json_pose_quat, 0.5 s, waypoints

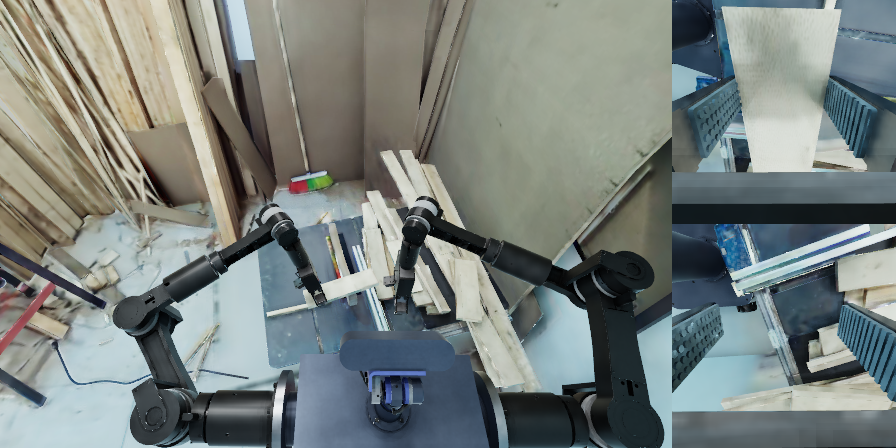R 368 -90 237, 0 0 -100, 100 -7 -1, 80. L 403 153 215, 6 -17 -98, 94 35 0, 60. Camera -127 66 1237, 62 3 -78, 1 -100 -3
{"right": {"position": [0.368, -0.090, 0.237], "rotation": [0.003, -0.731, -0.682, 0.001], "gripper": 0.080}, "left": {"position": [0.403, 0.153, 0.215], "rotation": [0.073, 0.566, 0.819, -0.053], "gripper": 0.060}}

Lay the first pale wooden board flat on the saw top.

{"right": {"position": [0.363, -0.195, 0.221], "rotation": [0.002, -0.901, -0.435, 0.001], "gripper": 0.081}, "left": {"position": [0.512, 0.279, 0.192], "rotation": [0.082, 0.303, 0.949, -0.028], "gripper": 0.048}}
